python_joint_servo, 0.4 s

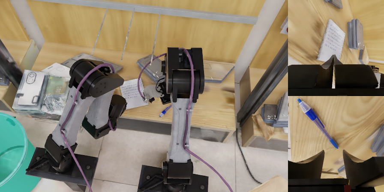R joints 9 128 72 -32 -1 -112, 392 -161 49, 3 2 -100, 86 50 4, 46. L joints -34 129 17 78 -37 -81, 322 62 74, 88 13 -45, 46 -45 76, 0. Camera -210 -123 1012, 51 9 -85, 17 -99 0
right.servo_j([0.157, 2.239, 1.263, -0.561, -0.015, -1.947])
right.gripper.move(0.046)
left.servo_j([-0.595, 2.254, 0.302, 1.354, -0.651, -1.422])
left.gripper.move(0.000)

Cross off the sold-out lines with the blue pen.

right.servo_j([0.169, 2.244, 1.258, -0.577, 0.003, -1.953])
right.gripper.move(0.045)
